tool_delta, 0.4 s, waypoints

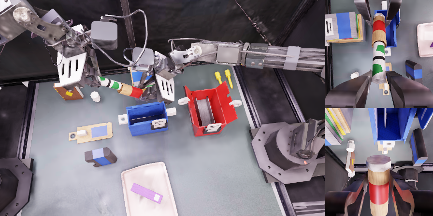R -66 534 309, -71 70 -10, 14 -1 -99, 29. L -165 437 295, 25 97 4, 13 1 -99, 19. Camera 732, 0 90 44, 100 0 0

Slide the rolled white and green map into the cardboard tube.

R500500500499501499490 L497499504499498500484
